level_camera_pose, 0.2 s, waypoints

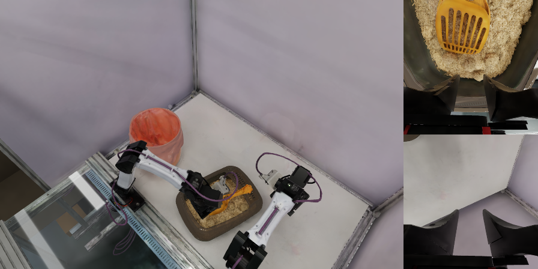R 367 990 421, 29 90 32, 70 -42 57, 51. L 0 1110 450, 27 95 18, 53 1 -85, 53. Camera 1200, 0 79 61, 100 0 0
R592748355529590532570458557051 L500778362527595518553501415053

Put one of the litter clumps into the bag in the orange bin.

R594746354533589533573454551051 L500778362527595518553501415054
